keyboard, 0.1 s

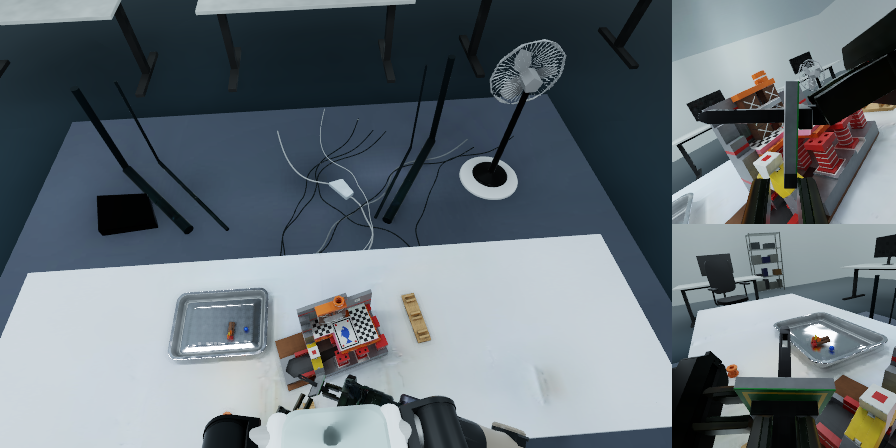R -44 1248 269, -94 10 34, 34 9 93, 14. L -112 1282 250, 45 -14 88, 84 40 -37, 16. Camera 1426, -1 82 57, 100 2 0

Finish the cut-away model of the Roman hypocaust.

R> x14 L> a36 f15 s4 k6 q4 j2 x1
